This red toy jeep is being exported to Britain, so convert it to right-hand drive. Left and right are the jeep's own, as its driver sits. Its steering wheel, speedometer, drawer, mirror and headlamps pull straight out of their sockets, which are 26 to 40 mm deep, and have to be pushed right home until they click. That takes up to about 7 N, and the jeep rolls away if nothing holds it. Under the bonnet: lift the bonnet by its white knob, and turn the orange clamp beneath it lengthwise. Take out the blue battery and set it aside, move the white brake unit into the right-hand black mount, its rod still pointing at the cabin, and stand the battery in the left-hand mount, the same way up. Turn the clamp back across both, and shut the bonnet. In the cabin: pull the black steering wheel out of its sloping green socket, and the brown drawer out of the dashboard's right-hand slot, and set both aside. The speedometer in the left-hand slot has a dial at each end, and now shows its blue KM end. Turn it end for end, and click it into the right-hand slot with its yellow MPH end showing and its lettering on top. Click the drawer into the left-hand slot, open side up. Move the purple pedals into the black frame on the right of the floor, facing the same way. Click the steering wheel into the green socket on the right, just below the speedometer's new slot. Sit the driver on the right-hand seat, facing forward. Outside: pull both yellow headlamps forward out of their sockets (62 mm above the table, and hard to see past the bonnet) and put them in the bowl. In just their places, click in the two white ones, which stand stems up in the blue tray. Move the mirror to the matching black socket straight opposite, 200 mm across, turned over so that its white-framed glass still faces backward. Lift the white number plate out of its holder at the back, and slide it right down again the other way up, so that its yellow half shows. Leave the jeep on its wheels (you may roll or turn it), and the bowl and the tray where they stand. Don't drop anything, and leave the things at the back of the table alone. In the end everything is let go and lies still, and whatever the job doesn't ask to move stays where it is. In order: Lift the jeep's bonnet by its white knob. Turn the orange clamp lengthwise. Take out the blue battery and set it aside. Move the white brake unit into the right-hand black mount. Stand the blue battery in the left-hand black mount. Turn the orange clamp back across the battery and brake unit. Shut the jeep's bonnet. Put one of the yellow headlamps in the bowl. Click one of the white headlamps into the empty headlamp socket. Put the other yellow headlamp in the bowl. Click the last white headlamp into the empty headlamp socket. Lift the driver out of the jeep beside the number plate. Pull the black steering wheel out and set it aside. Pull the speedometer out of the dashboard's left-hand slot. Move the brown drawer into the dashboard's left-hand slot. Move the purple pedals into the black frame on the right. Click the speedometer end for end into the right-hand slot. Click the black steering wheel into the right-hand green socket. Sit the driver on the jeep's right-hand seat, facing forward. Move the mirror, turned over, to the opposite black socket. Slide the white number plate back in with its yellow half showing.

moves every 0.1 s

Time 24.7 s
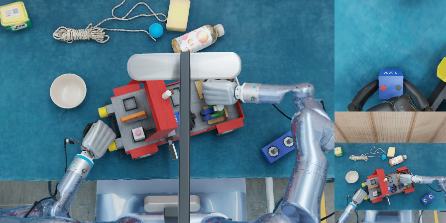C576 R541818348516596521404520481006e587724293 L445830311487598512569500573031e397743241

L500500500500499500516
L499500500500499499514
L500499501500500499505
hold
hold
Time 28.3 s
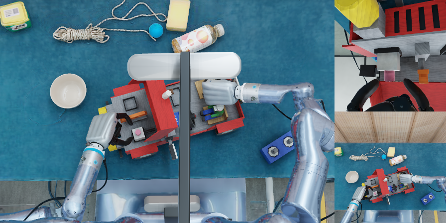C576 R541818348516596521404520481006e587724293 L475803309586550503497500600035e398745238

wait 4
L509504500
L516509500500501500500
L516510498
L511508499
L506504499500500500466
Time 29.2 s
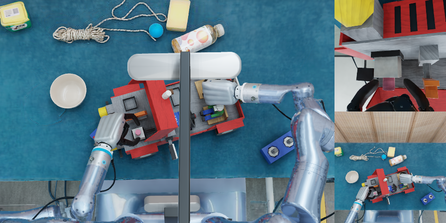C576 R541818348516596521404520481006e587724293 L481805309587550502497500600026e401749240

L502502499500501500466
L499502499500501501489
L499501500500500501489
L499501500500500501489
L499493497503502501490
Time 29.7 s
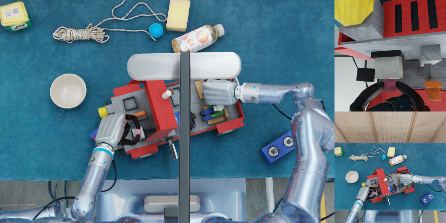C576 R541818348516596521404520481006e587724293 L481805309587550502498499600016e401749239

L499484495506504501490
L497482492510507502490
L497486489513510503490
L494488490514512505490
L492487493514513506490
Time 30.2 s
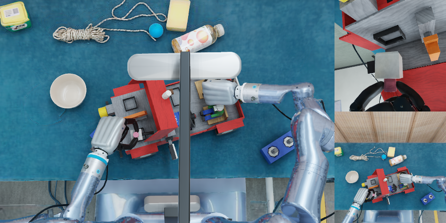C576 R541818348516596521404520481006e587724293 L480797305585553499513480597016e396742236

L487483502512514507490
L483481510509515508490
L482482523504511508490
L483487530498507507490
L486488531495505504490
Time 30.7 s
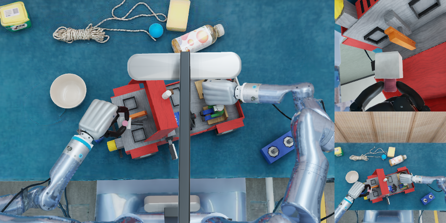C576 R541818348516596521404520481006e587724293 L473790312579561488532476592016e390725245

L489494533493500503490
L490502536490495503490
L494503529490495501490
L498508526491491498490
L501514523491488497490
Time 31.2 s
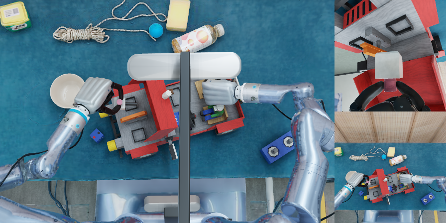C576 R541818348516596521404520481006e587724293 L468791329579559486523492597016e392717260

L503511514493491497490e510503521
L505511508496492497490e510509515
L506514507497491497490
L507515505496491496490
L505510504497493497490
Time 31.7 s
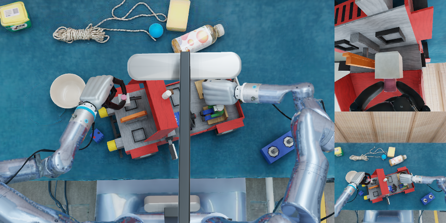C576 R541818348516596521404520481006e587724293 L471797333584554494508499600016e397723267

L503509502499494498490
L504508501500495499490
L504509499499496499490
L503508500499496498490
L503508500500496498490
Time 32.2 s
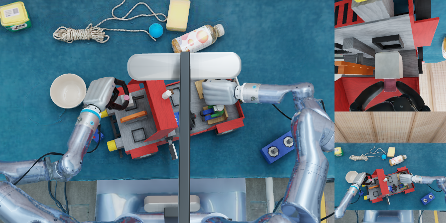C576 R541818348516596521404520481006e587724293 L472801334586551500500500600016e399729268

L503508500500496498490
L503505499500497499490
L501502499
hold
hold
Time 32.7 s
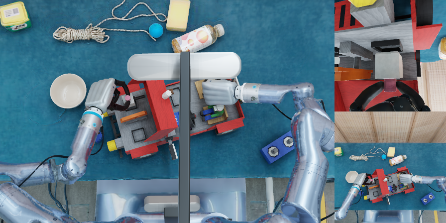C576 R541818348516596521404520481006e587724293 L473802334587550504496499600016e401733267

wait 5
L501504500496500499490
L501507500493500498490
L500506502496500499490
L499507503
L498506501500500501518
